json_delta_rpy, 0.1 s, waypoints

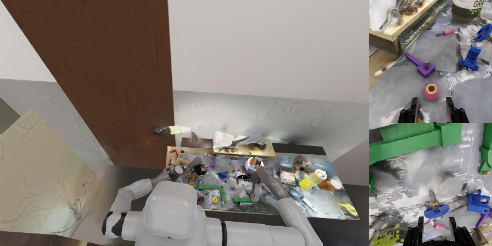R 378 -431 82, 26 22 -94, 8 97 25, 43. L 455 -166 34, 39 -78 -50, -89 -45 1, 47. Camera -102 -39 1193, 65 4 -76, 8 -100 2

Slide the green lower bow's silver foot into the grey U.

{"right": {"position": {"x": -10.8, "y": -17.1, "z": -10.9}, "rotation": {"roll": -1.8, "pitch": 2.2, "yaw": 2.4}, "grip": 0.60}, "left": {"position": {"x": 0.2, "y": -1.0, "z": -0.5}, "rotation": {"roll": 0.0, "pitch": -0.3, "yaw": 0.5}, "grip": 0.68}}
